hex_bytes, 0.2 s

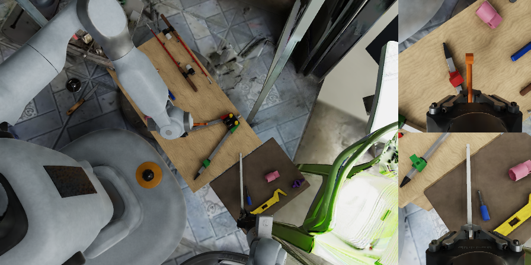R 166 1218 -30, -11 91 40, 99 14 -3, 7. L -44 1204 290, 12 97 22, -4 -21 98, 9. Camera 1424, 0 98 21, 100 0 0

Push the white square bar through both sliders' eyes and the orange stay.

79E83C7DF87E7C3725FFF72C7107DC7DC80D6E5FFF
